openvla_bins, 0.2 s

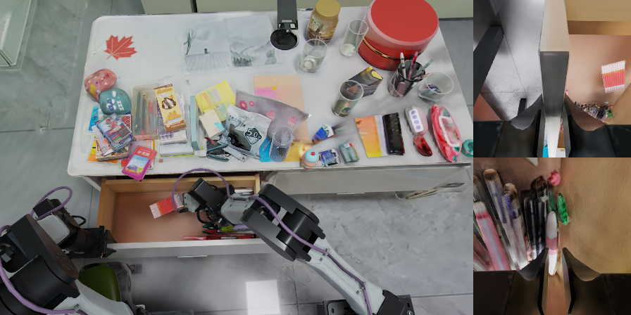R -27 116 1107, -11 -13 99, -9 -99 -14, 15. L -352 251 944, 1 38 92, -3 -92 38, 17. Camera 1362, 0 -39 -92

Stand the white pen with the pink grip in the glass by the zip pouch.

128 127 130 128 128 128 43 128 128 128 128 128 128 0
